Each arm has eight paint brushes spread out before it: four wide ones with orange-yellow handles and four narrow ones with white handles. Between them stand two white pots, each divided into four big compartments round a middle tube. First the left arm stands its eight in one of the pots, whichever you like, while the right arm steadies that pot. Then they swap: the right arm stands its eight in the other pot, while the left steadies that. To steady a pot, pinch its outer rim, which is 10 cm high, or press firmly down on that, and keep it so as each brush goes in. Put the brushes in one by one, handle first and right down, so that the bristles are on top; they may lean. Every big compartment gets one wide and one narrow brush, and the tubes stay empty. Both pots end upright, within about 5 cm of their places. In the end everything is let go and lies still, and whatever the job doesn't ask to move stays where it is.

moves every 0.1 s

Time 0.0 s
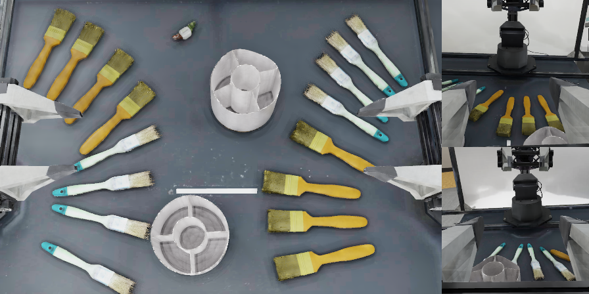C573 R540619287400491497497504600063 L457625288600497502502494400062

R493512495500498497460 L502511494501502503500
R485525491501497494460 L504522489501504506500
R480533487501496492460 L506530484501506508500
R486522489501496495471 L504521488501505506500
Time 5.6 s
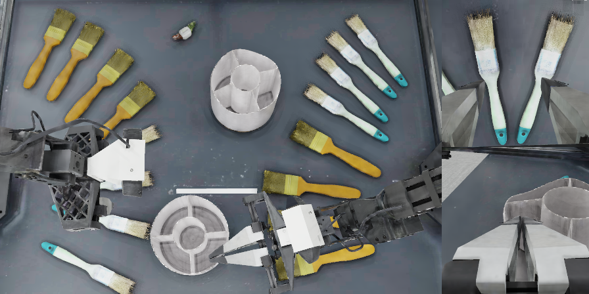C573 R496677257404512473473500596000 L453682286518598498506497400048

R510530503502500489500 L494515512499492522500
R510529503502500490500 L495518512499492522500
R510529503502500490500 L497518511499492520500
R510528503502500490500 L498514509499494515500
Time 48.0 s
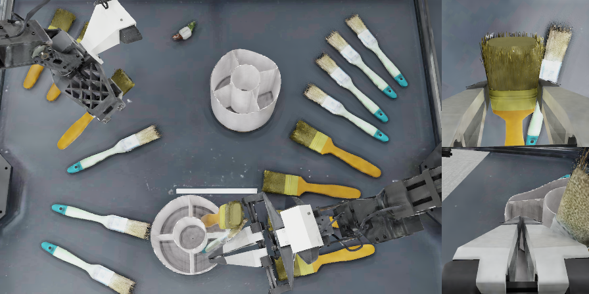C573 R496677257405513473473500596000 L451681324524597503560488421037

R510528503502500491500 L505484470504512490490
R510528503502500491500 L506483467504513489490
R510528503502500491500 L505486472504511491490
R510528503502500491500 L506486470503512491490
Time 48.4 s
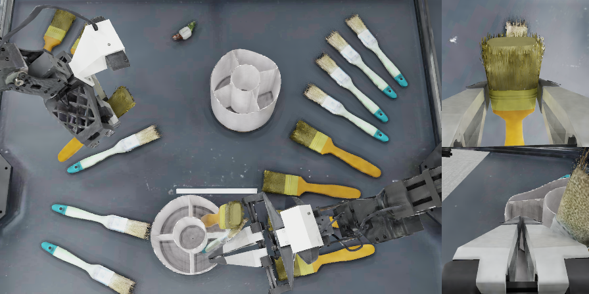C573 R496677257405513473473500596000 L453675314536593504547486413037

R510528503502500491500 L506484467504514490490
R510529503502500491500 L505487474503511491490
R510529503502500491500 L506486471503512490490
R510528503502500491500 L505485469503513489490
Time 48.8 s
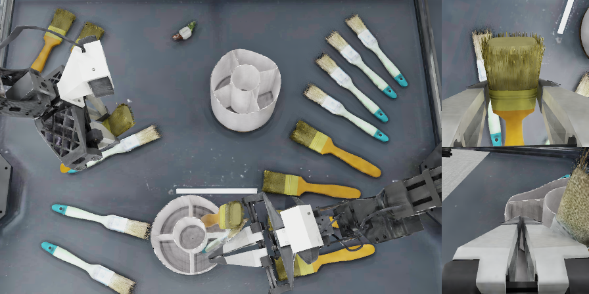C573 R496677257405513473473500596000 L456670306547588503534485407037

R510528503502500491500 L505488474502511492490
R510528503502500491500 L506487470502513491490
R510528503502500491500 L507484467503514489490
R510528503502500491500 L508480460503517486490
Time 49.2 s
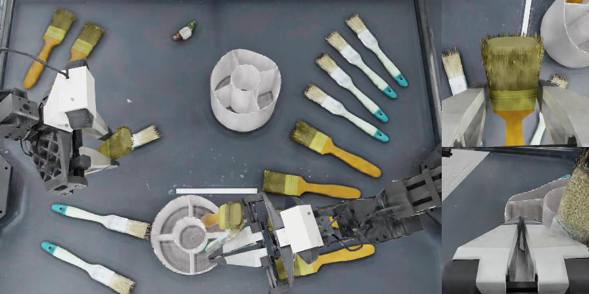C573 R496677257405513473473500596000 L459662294560580497514486402037

R510529503502500491500 L508480458503518486490
R510529503502500491500 L508481460503517486490
R510528503502500491500 L508482461502516487490
R510528503502500491500 L506487471501511490490
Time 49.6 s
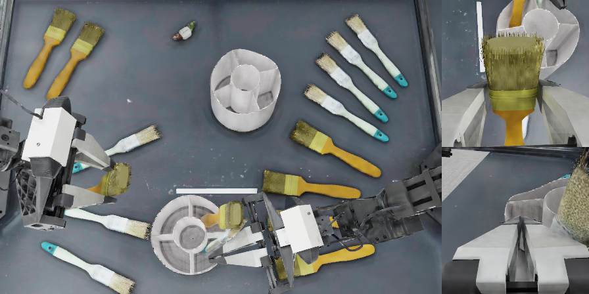C573 R496677257405513473473500596000 L462654280571569486492489401037

R510528503502500491500 L505488473501510491490
R510528503502500491500 L506486470502512489490
R510528503502500491500 L506488473502511491490
R510529503502500491500 L509487471502510490490
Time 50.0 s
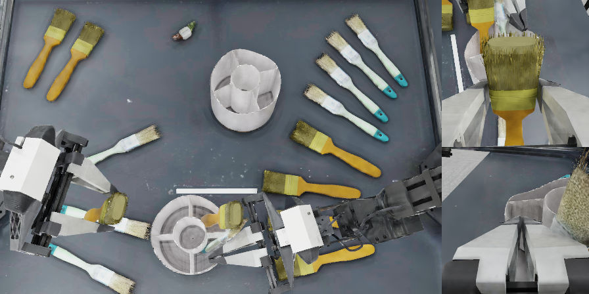C573 R496677257405513473473500596000 L464649271577560478478493403037

R510528503502500491500 L513485469502510487490
R510528503502500491500 L512487473502508489490
R510529503502500491500 L519488474502506487490
R510529503502500491500 L527488475502504485490
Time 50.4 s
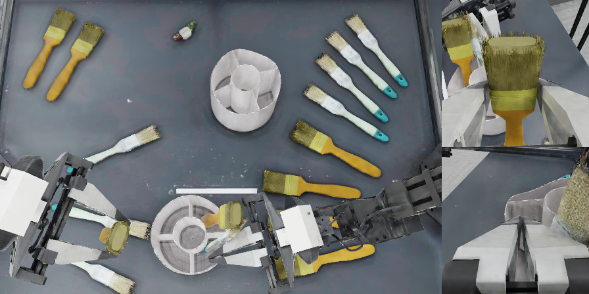C573 R496677257405513473473500596000 L468644262583549473469500405037

R510528503502500491500 L527488478502503486490
R510528503502500491500 L532491481502500486490
R510528503502500491500 L536493485502496486490
R510528503502500491500 L536494488501494486490
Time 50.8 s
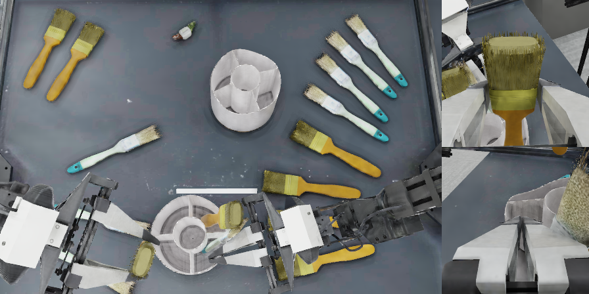C573 R496677257405513473473500596000 L479642256590535474469509405037

R510528503502500491500 L525497492499495492490
R510528503502500491500 L522498495499495493490
R510529503502500491500 L521499496500496494490
R510528503502500491500 L520498495500496493490
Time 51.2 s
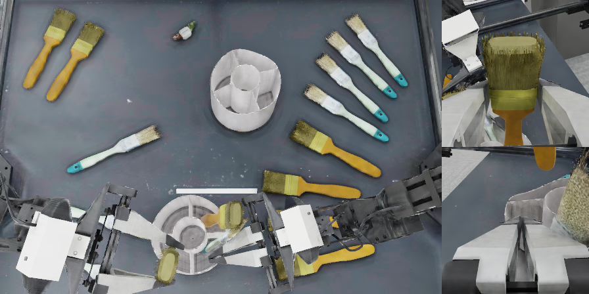C573 R496677257405513473473500596000 L486641255594527479476510404037

R510528503502500491500 L516498495500497494490
R510528503502500491500 L514498495500498495490
R510528503502500491500 L513498496500498496490
R510529503502500491500 L511498496500498496490
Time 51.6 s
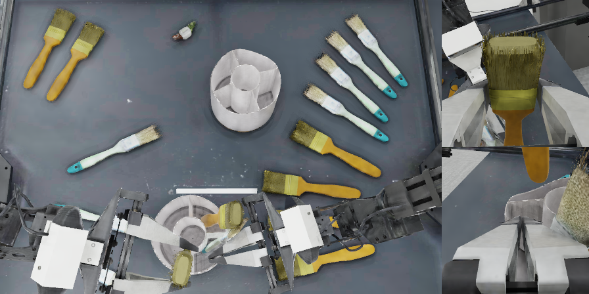C573 R496677257405513473473500596000 L490641254596522483480512403037

R510528503502500491500 L510499496500498496490
R510528503502500491500 L510498496500498496490
R510528503502500491500 L509498497500499497490
R510529503502500491500 L506498497
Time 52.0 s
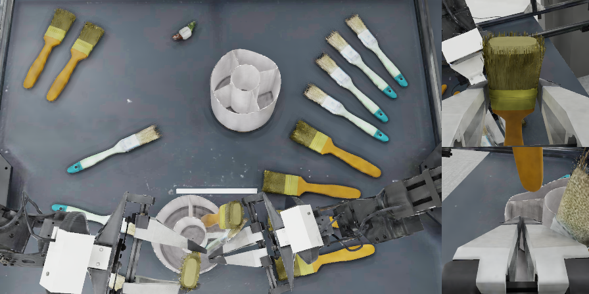C573 R496677257405513473473500596000 L493641254597519484482513403037

R510528503502500491500 L504498498
R510528503502500491500 L503497498
R510528503502500491500 L502499499
R510528503502500491500 L502499499
R510528503502500491500 L502499499
R510528503502500491500 L502499499
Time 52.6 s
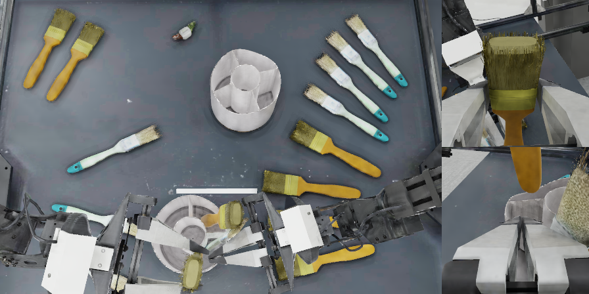C573 R496677257405513473473500596000 L493641253597518484482513403037

R510528503502500491500
R510528503502500491500
R510528503502500491500
R510528503502500491500
R510528503502500491500 L500514499
R510528503502500491500 L500529499500499500490
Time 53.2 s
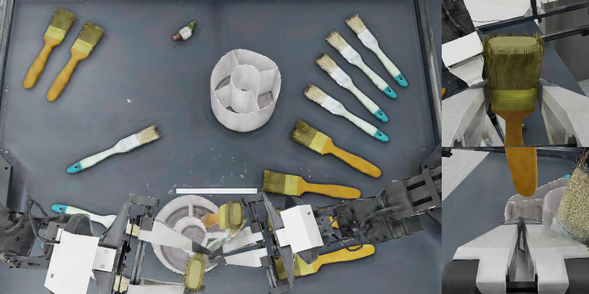C573 R496677257405513473473500596000 L494642253597517485483512402037

R510528503502500491500 L498541500
R510528503502500491500 L496547501
R510528503502500491500 L495543501
R510528503502500491500 L495538502
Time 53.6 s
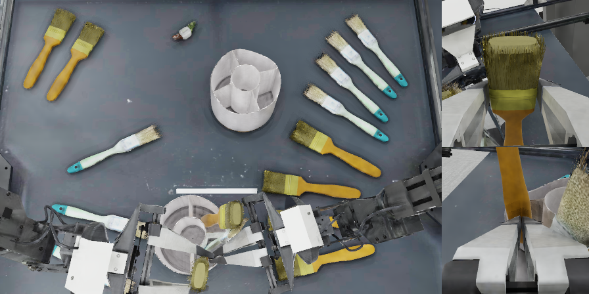C573 R496677257405513473473500596000 L495656253598517485483512402037

R510529503502500491500 L494531502
R510528503502500491500 L494522502
R510528504502501491500 L494519502
R510528504502501491500 L495518502
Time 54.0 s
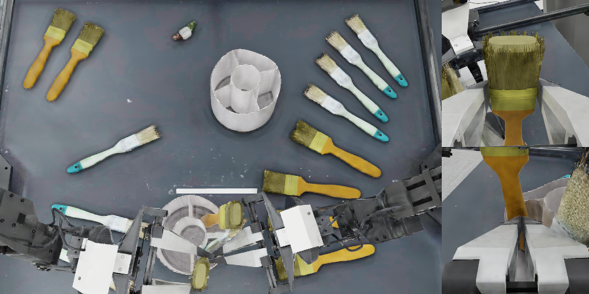C573 R496677257405513473473500596000 L495662253598517486483513402037

R510528504502501491500 L495517502
R510528503502500491500 L494516503
R510528504502500491500 L494518503
R510528504502500491500 L494516503
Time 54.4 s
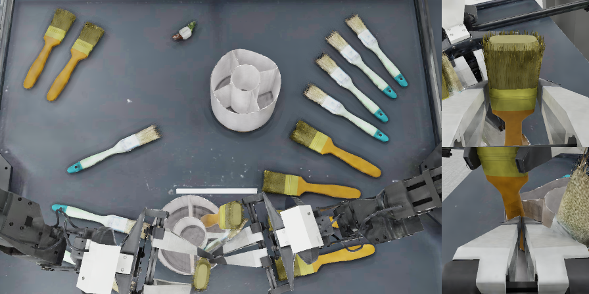C573 R496677257405513473473500596000 L495666253598516485483513402037

R510529503502500491500 L494515503
R510528503502500491500 L494514503
R510528503502500491500 L494511503
R510528504502500491500 L494508502
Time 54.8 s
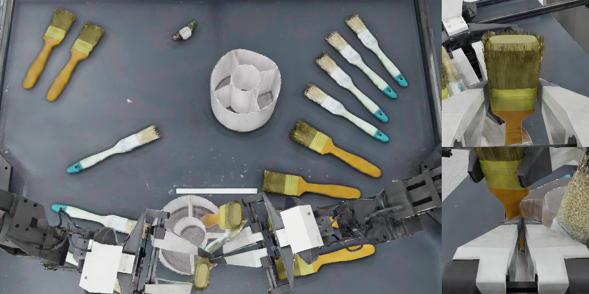C573 R496677257405513473473500596000 L495668253598516486483513402037

R510528504502500491500 L494507502
R510528504502500491500 L494505502
R510528503502500491500 L494506502
R510528503502500491500 L495504501
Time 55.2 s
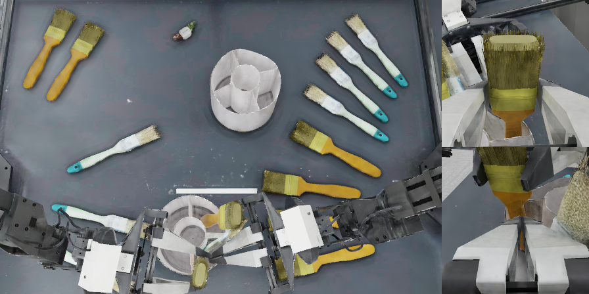C573 R496677257405513473473500596000 L493670253597518485483513402037

R510528503502500491500 L497502501
R510528503502500491500
R510528503502500491500
R510528503502500491500
R510528503502500491500
R510528503502500491500 L500498500499500500514
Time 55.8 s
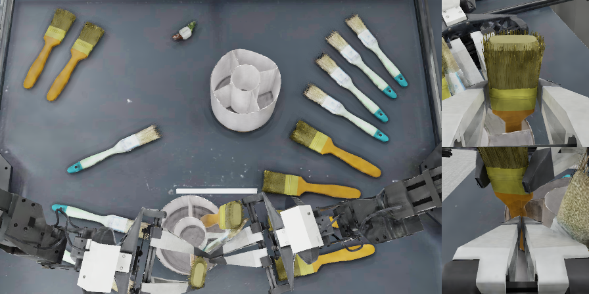C573 R496677257405513473473500596000 L493670254597518485483513402037

R510528503502500491500 L500499500499501500510
R510528503502500491500 L500499500499501500508
R510528503502500491500
R510528503502500491500 L501498501
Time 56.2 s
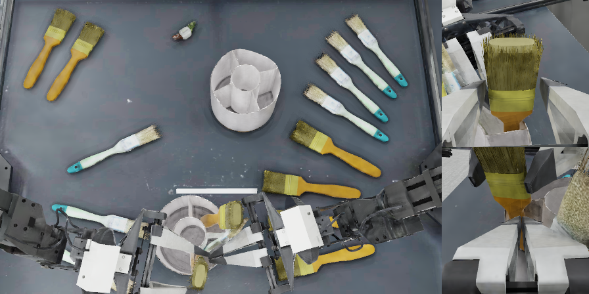C573 R496677257405513473473500596000 L493670253597518484481513403046

R510528503502500491500 L501498502
R510528503502500491500 L487496504501500501500
R510528503502500491500 L473495506501501503500
R510528503502500491500 L469495505502503511500
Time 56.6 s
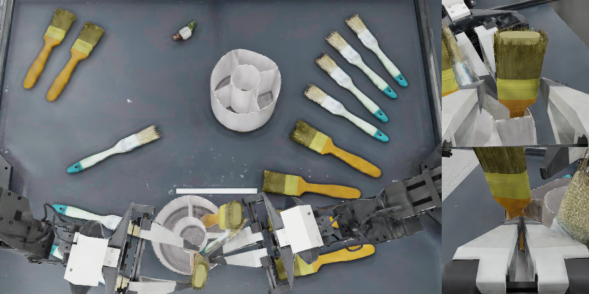C573 R496677257405513473473500596000 L487669255596522484481512403046

R510528503502500491500 L471496503503506517500
R510528503502500491500 L473497501503507521500
R510528504502501491500 L474499503503507523500
R510528504502501491500 L476502504502505523500
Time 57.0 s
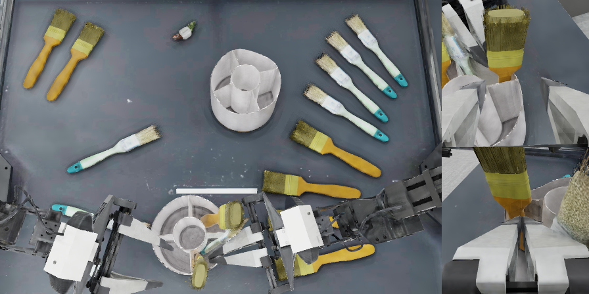C573 R496677257405513473473500596000 L477667255586545477471507405046

R510528503502500491500 L477504503502505523500
R510528504502500491500 L479505500502504523500
R510528504502500491500 L479506499502503523500
R510528503502500491500 L480509498503502523500
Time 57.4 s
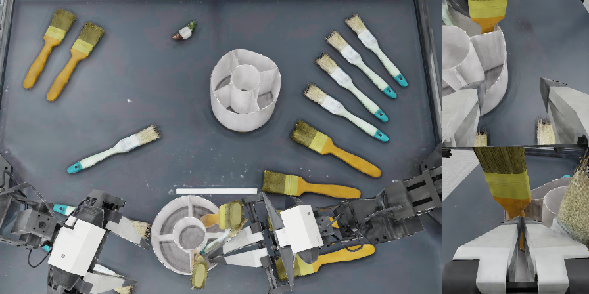C573 R496677257405513473473500596000 L469670256571565474466499406046

R510528503502500491500 L480512499506503522500
R510528503502500491500 L480515497507503521500
R510528503502500491500 L479518495506503521500
R510528503502500491500 L479521493507504522500
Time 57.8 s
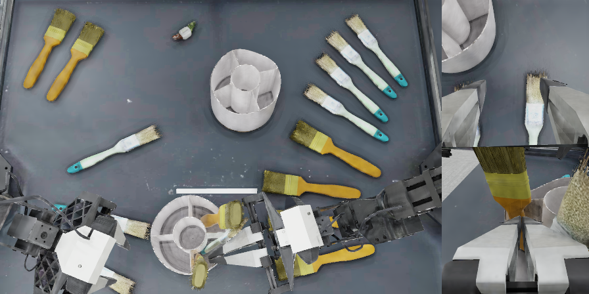C573 R496677257405513473473500596000 L459676256548585478464495407046

R510528504502500491500 L478524493508504522500
R510528503502500491500 L478524494510503522500
R510528503502500491500 L478524494511504521500
R510528503502500491500 L482525493511505519500
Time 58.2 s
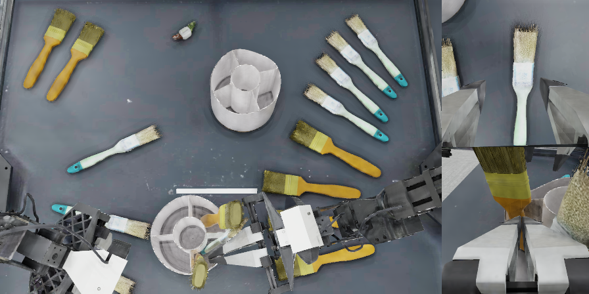C573 R496677257405513473473500596000 L451684254523596486462496408046

R510528503502500491500 L486524493510505516500
R510528504502500491500 L490522494509504513500
R510528503502500491500 L495515495506503508500
R510528503502500491500 L501512495503502504500
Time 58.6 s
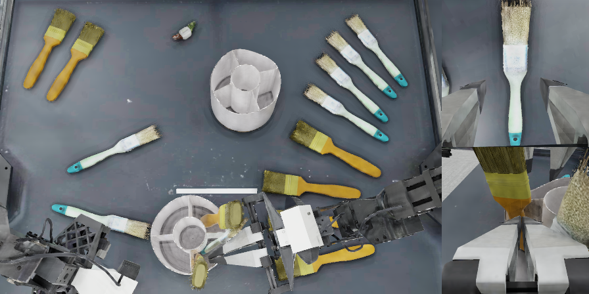C573 R496677257405513473473500596000 L447690253510599494459499409046

R510528503502500491500 L504512495
R510528503502500491500 L505512495
R510528503502500491500 L505511495501501502500
R510528504502500491500 L505511495
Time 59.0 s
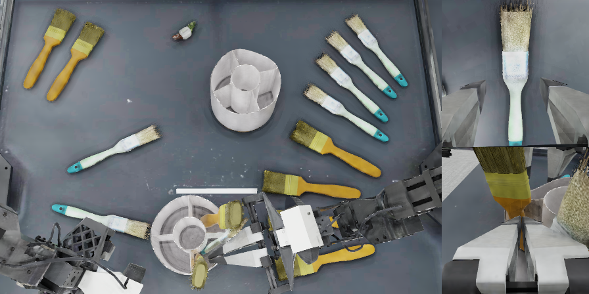C573 R496677257405513473473500596000 L448693253509599495459499409046

R510528503502500491500 L505511495
R510528503502500491500 L505510495
R510528503502500491500 L504508495
R510528503502500491500 L503506496
